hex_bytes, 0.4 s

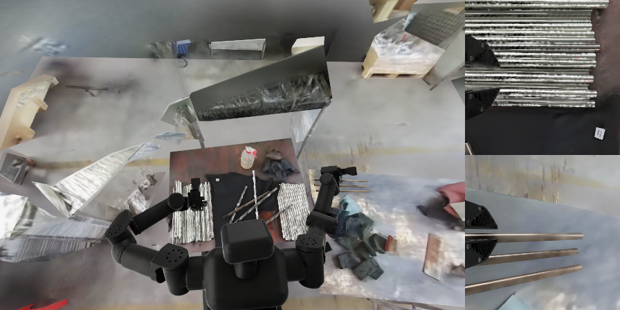R 710 1301 415, 61 79 7, -3 11 -99, 14. L -192 1240 240, -1 100 8, 99 0 12, 28. Camera 1336, 0 91 42, 100 0 0

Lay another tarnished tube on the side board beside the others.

79281E89380E8087F4FFF800800800800800800BF3
